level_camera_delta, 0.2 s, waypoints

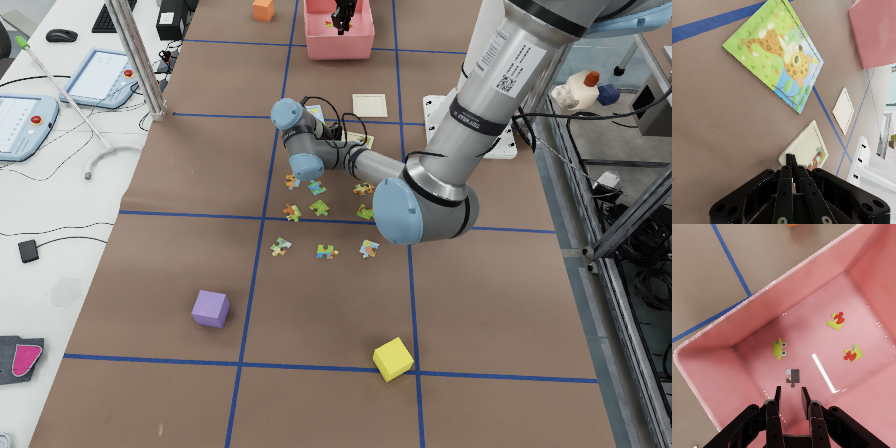R 46 944 1493, 0 100 0, 51 0 86, 36. L 22 998 956, 41 82 40, 58 -58 57, 4. Camera 1017, 2 82 57, 100 -2 0

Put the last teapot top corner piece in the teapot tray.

R500556508500496500499 L500502498500499500501
